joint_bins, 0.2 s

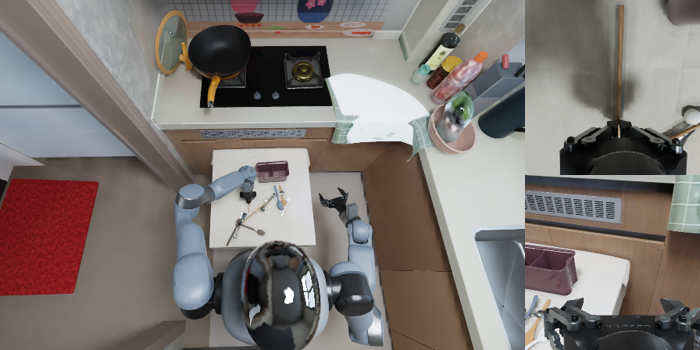R joints -88 70 47 107 11 -23 -27, 424 -330 201, 80 22 -56, 26 -96 0, 103. L joints 0 -74 77 -54 -151 41 -53, 413 93 12, -24 1 -97, 0 -100 -1, 5. Camera 64 31 1416, 35 -2 -94, -3 -100 1

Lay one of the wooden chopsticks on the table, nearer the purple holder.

128 128 128 128 128 128 128 255 128 128 128 128 128 128 128 0
